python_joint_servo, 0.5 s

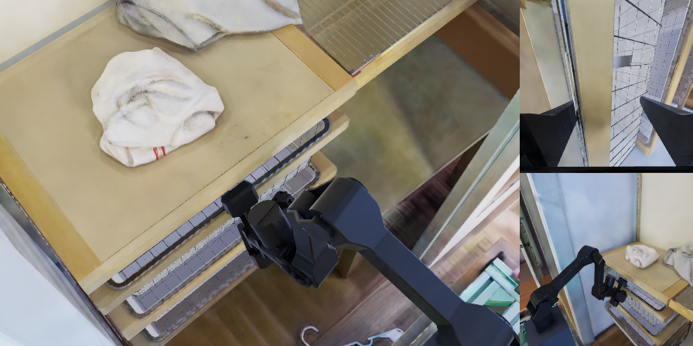R joints 9 160 59 69 9 95, 482 54 -170, 85 -1 -52, -52 1 -85, 86. Camera 86 340 980, 33 -30 -90, -67 -75 0
arm.servo_j([0.162, 2.789, 1.033, 1.204, 0.152, 1.659])
arm.gripper.move(0.086)

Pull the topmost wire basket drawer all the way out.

arm.servo_j([0.187, 2.547, 0.801, 0.924, 0.135, 1.716])
arm.gripper.move(0.085)
